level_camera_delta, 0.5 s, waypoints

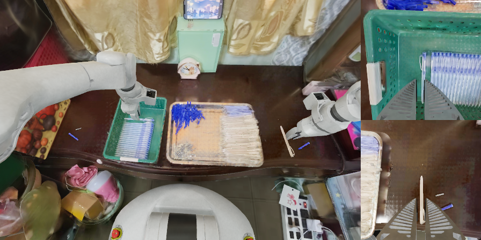R 439 675 269, 0 99 10, 100 0 7, 18. L -211 698 384, -10 99 4, -6 4 -100, 17. Camera 722, -2 89 46, 100 2 0

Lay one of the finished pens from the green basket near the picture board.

R500500500500500500501 L498493491500499500501
